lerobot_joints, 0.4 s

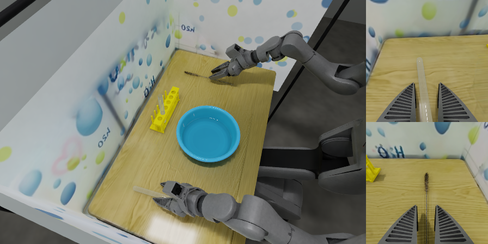R joints -91 -10 16 -135 9 -71 9, 491 -340 43, 72 -1 -70, -1 -100 0, 38. L joints 84 23 -12 -127 -27 71 -2, 524 316 42, 68 -8 -72, -11 -99 1, 50. Camera 378 460 861, 17 -49 -85, -95 -33 -1
{"right_j1.pos": -90.9, "right_j2.pos": -10.4, "right_j3.pos": 16.4, "right_j4.pos": -135.3, "right_j5.pos": 9.4, "right_j6.pos": -70.7, "right_j7.pos": 9.4, "right_grip.pos": 32, "left_j1.pos": 83.8, "left_j2.pos": 23.2, "left_j3.pos": -12.1, "left_j4.pos": -127.3, "left_j5.pos": -27.0, "left_j6.pos": 71.1, "left_j7.pos": -2.2, "left_grip.pos": 41}

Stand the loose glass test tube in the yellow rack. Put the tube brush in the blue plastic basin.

{"right_j1.pos": -90.6, "right_j2.pos": -11.6, "right_j3.pos": 16.2, "right_j4.pos": -134.3, "right_j5.pos": 12.0, "right_j6.pos": -70.4, "right_j7.pos": 7.5, "right_grip.pos": 33, "left_j1.pos": 82.6, "left_j2.pos": 24.3, "left_j3.pos": -11.5, "left_j4.pos": -126.3, "left_j5.pos": -26.9, "left_j6.pos": 71.7, "left_j7.pos": -2.5, "left_grip.pos": 42}
